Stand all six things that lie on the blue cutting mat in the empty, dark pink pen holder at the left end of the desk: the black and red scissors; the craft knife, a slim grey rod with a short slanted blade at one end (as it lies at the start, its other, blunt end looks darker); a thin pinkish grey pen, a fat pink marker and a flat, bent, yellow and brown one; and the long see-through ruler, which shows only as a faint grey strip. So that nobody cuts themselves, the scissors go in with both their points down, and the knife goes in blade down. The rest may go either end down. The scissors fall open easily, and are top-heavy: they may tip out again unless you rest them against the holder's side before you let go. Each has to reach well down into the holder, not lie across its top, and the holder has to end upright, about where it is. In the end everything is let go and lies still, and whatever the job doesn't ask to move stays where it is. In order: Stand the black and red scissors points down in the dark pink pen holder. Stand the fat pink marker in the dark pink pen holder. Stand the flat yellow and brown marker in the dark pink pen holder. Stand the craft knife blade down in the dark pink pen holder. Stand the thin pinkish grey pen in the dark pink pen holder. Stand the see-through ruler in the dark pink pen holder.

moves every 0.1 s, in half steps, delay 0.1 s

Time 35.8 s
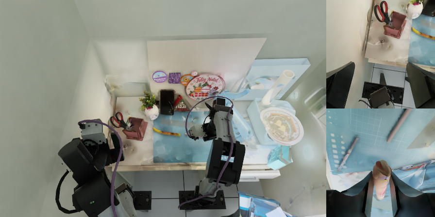C559 R559730345493600498474500597025 L444661310487556582599501516087

R490472492502508510490
R492472494504508509490
R496472499506508507490
R498478502507506503490
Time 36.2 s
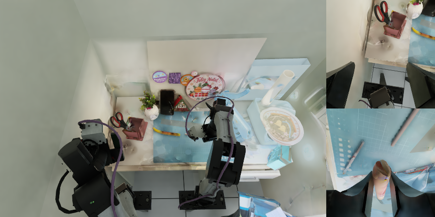C559 R558728344489599498477499597025 L444661310487556582599501516087

R498488502
hold
hold
hold
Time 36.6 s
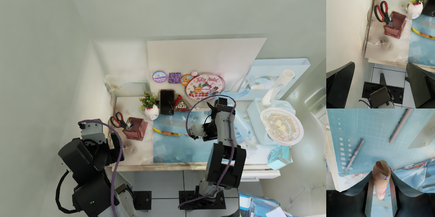C559 R558727344488599500478498598025 L444661310487556582599501516087

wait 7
R495486503501500506490
R491472504500502510490
R474448504502506526490
R459436499501510539490
R437428492499514549490
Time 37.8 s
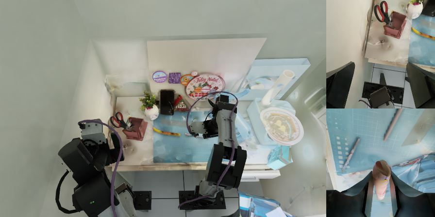C559 R557720347481598504481492598025 L444661310487556582599501516087

R417426488496514556490
R395424489495516559490
R381420492495516561490
R379430492494516557490
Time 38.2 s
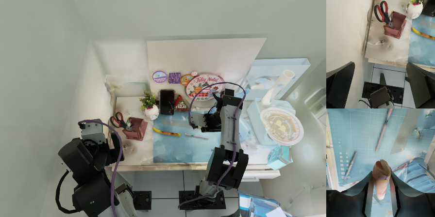C559 R546708348459591509491486599025 L444661310487556582599501516087

R380438494495512550490
R387442497496512546490
R420456498497510533490
R420460502497512533490
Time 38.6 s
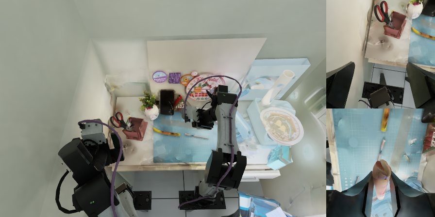C559 R531701348443581510498486599025 L444661310487556582599501516087

R413464505500512535490
R400464512503512540490
R392472520505512542490
R392484522506514544490
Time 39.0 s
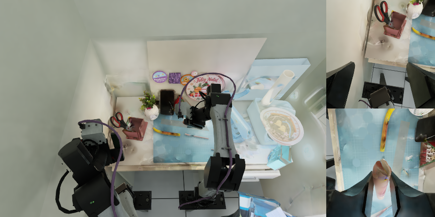C559 R519697348433573513505487599025 L444661310487556582599501516087

R393490526506512544490
R394488532506514544490
R394482538508514545490
R397480542510512545490
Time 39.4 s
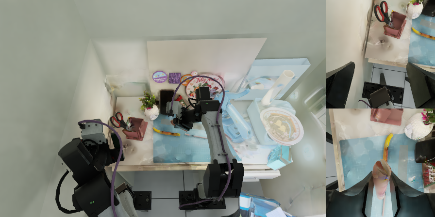C559 R504698349422561516513491599025 L444661310487556582599501516087

R395478542513512546490
R395474544514512546490
R395470544514512546490
R396464548516512546490
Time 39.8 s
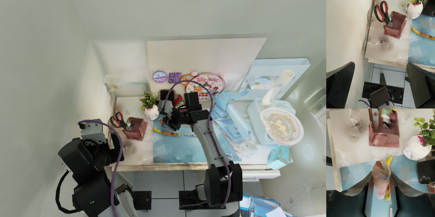C559 R490700352415547521522495598025 L444661310487556582599501516087

R396460548519512547490
R398458548520512545490
R401462551519512537490
R402468557517512529490
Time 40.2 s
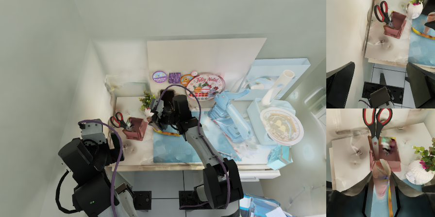C559 R474697354408530525525497597025 L444661310487556582599501516087

R410482555515512519490
R412484555513512513490
R410476557515510511490
R430466555519510510490
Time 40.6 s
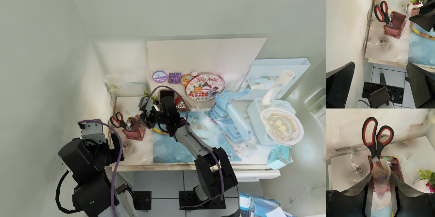C559 R461699358407527526527500596025 L444661310487556582599501516087

R438468551519510510490
R439476549516510509490
R439478547514508509490
R442480544514508507490
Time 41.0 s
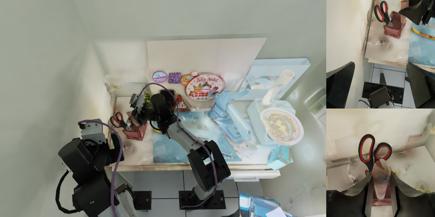C559 R452697361407525527527499596025 L444661310487556582599501516087

R461480537514508507490
R471478533514506507490
R480490529514506507490
R481500527514506507490
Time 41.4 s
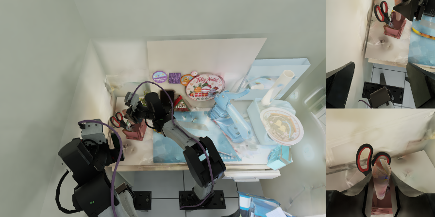C559 R449697363407525528528498596025 L444661310487556582599501516087

R487522523514506507490
R490542521512504508490
R499568515512504506490
R507582513509504504490
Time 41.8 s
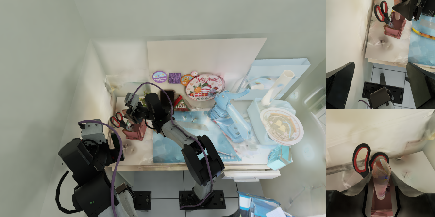C559 R449702364407524528529498596025 L444661310487556582599501516087

R509580514512504506490
R506564517514504507490
R504542520516504509490
R504532520516504509490
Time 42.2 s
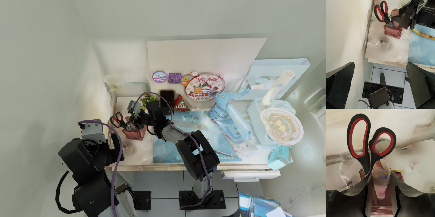C559 R450715362408526528529500596025 L444661310487556582599501516087

R504524520516504509490
R504526518516502509490
R505526515514502507490
R505524515512502506490
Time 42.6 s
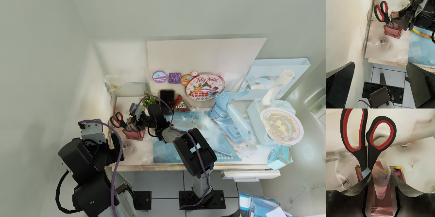C559 R450719363408525529529498596025 L444661310487556582599501516087

R505518513512502506490
R505518511512502506490
R504522509512502506490
R506524509512502506490
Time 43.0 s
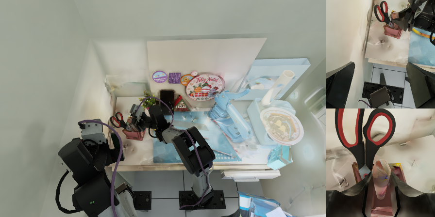C559 R450721363407524529530497595025 L444661310487556582599501516087

R504520509512502506490
R504512509512502506490
R505506511512502506490
R505504511509502504490
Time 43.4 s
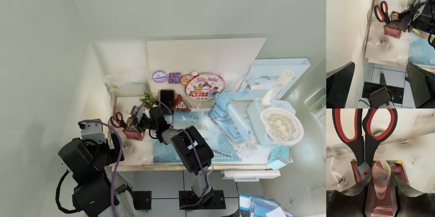C559 R451722363407523530530497595025 L444661310487556582599501516087

R504506509509500504490
R504508509509500504490
R504506507509500504490
R499498504509500504490
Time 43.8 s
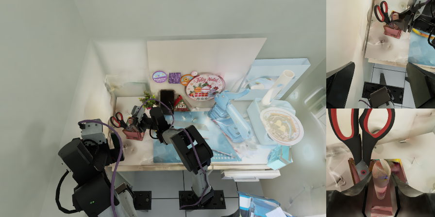C559 R451724364407522530530496595025 L444661310487556582599501516087

R498498502507500503490
hold
hold
hold
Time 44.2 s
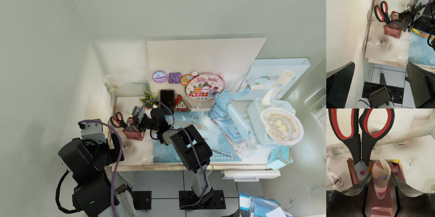C559 R451723365407520531530494595025 L444661310487556582599501516087

hold
hold
R500500500500500500516
R500500500500500500516
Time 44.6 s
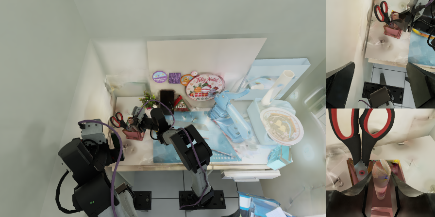C559 R451723365407520531530494595025 L444661310487556582599501516087

R500498500500500500515
hold
hold
hold
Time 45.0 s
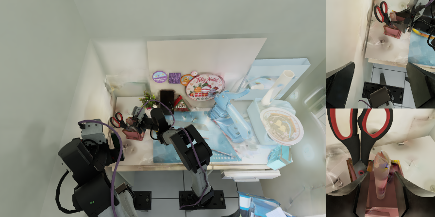C559 R451723365407520531530493595040 L444661310487556582599501516087

hold
R524490490
R551480482
R569464470495498485510
R572432463496496474510
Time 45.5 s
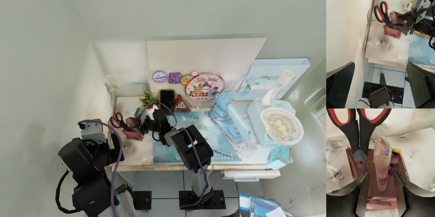C559 R458726363408524532532496595044 L444661310487556582599501516087

R545440465497494478507
R543462455491492469514
R549486454483492461513
R563488451481494451517
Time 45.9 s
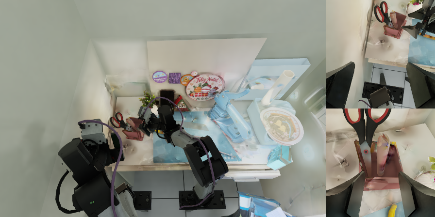C559 R465719358412537529529493596063 L444661310487556582599501516087

R571474453487494450510
R579488462486496446506
R589510468483498442500
R589530486481498441500
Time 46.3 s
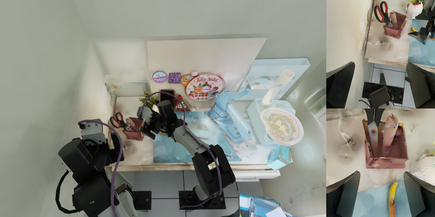C559 R473716354421557524524492597072 L444661310487556582599501516087

R586538499482498440500
R573550514481498441500
R568562518478498439500
R560564521480498439500
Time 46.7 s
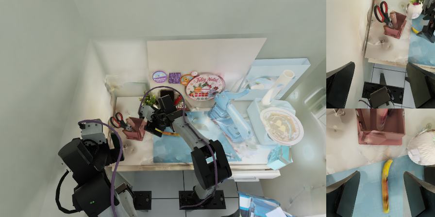C559 R482723358438576519521492598072 L444661310487556582599501516087

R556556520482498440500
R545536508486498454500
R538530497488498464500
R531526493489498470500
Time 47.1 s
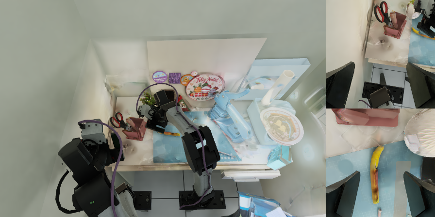C559 R488732364456588515519493598072 L444661310487556582599501516087

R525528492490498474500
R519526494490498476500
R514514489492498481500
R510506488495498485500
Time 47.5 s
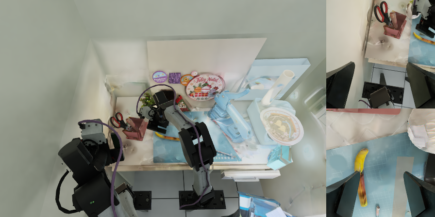C559 R490738365464592512518494598072 L444661310487556582599501516087

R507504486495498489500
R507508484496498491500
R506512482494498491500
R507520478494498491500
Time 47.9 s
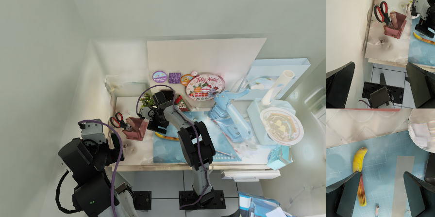C559 R491738365465593513518493598072 L444661310487556582599501516087

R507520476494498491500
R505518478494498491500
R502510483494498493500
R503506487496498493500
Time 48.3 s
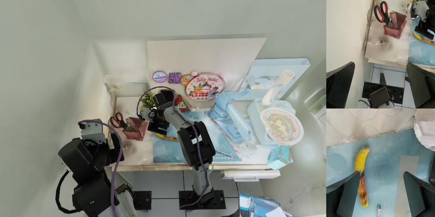C559 R491740364466593512518494598072 L444661310487556582599501516087

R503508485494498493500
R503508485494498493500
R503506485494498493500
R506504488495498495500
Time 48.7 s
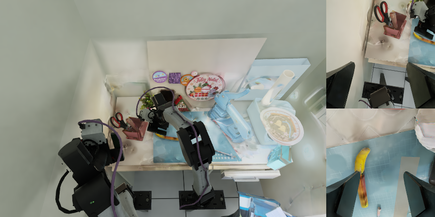C559 R491740363467594511517494598072 L444661310487556582599501516087

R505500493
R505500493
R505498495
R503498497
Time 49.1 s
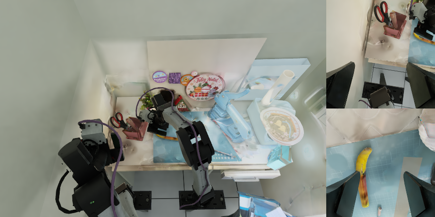C559 R491741362468594510517495598072 L444661310487556582599501516087

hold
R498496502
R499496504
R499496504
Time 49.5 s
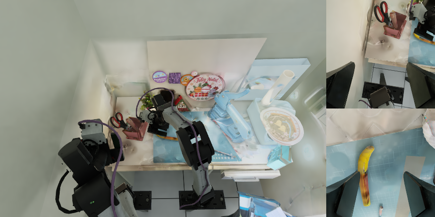C559 R492741361469595509516496599072 L444661310487556582599501516087

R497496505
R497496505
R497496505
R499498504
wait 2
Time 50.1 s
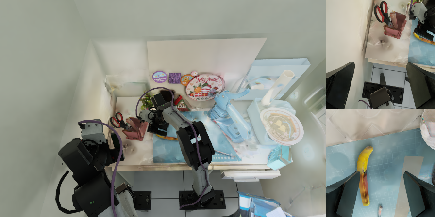C559 R491740362468594509516496599072 L444661310487556582599501516087

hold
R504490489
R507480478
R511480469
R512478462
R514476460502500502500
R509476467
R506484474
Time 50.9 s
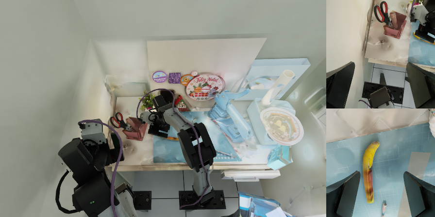C559 R493740358469595508516497599072 L444661310487556582599501516087

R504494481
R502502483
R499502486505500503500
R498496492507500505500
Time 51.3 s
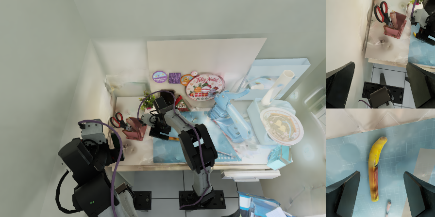C559 R495742355470595506516499599072 L444661310487556582599501516087

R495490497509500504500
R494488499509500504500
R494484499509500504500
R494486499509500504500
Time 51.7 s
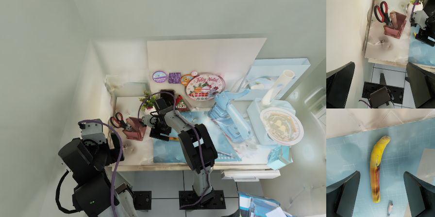C559 R495742355470595506516499599072 L444661310487556582599501516087

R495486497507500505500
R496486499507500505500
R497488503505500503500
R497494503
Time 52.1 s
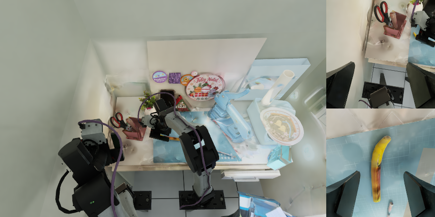C559 R494740355468594509516496599072 L444661310487556582599501516087

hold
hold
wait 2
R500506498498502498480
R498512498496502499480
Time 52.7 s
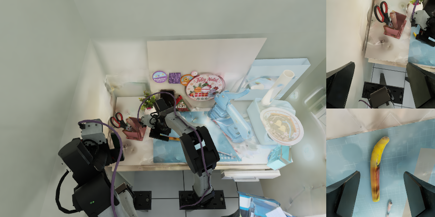C559 R494740355468594509516495599065 L444661310487556582599501516087

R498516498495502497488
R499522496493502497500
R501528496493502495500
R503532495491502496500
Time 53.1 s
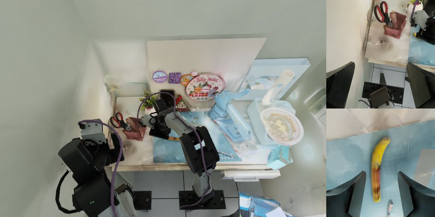C559 R493740355468594509516496599053 L444661310487556582599501516087

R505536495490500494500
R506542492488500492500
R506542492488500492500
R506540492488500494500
